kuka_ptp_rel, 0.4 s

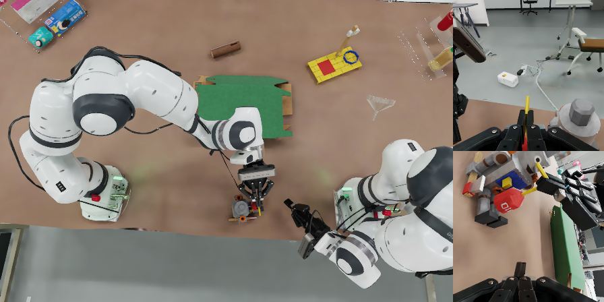R joints 107 11 35 -164 -79 106 102, -56 -221 82, 67 61 -41, 50 3 87, 0. L joints -49 37 -32 -112 -55 124 134, -71 -98 132, -87 -18 -47, -20 98 -1, 6. Camera -145 23 1114, 26 0 -96, 5 -100 1

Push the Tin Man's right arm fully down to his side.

L: PTP_REL {A1 -0.06, A2 0.64, A3 0.05, A4 0.06, A5 -0.01, A6 0.47, A7 0.38}
L: GRIP(0.5)
